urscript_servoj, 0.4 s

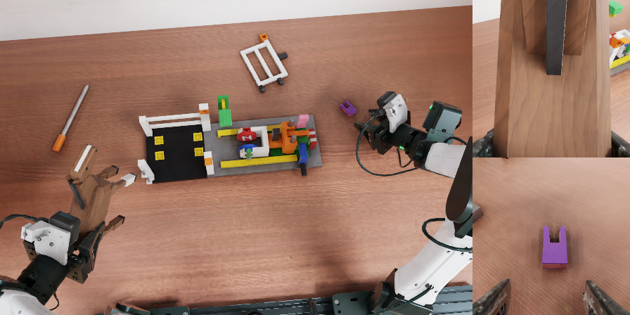R joints -24 117 51 17 -47 -41, 430 -301 39, 69 50 -53, 59 -81 0, 49. L joints 67 60 44 -79 64 97, 189 307 218, 80 -39 -45, -44 -90 0, 52. Camera 49 61 910, 33 -4 -94, -8 -100 1
servoj([-0.4193, 2.0502, 0.8866, 0.2929, -0.8242, -0.7144]) # right
rq_move(127) # right
servoj([1.1633, 1.0493, 0.7666, -1.3842, 1.1085, 1.6887]) # left
rq_move(118) # left

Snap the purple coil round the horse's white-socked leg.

servoj([-0.4233, 2.0525, 0.9173, 0.2877, -0.8517, -0.7040]) # right
rq_move(130) # right
rq_move(155) # left
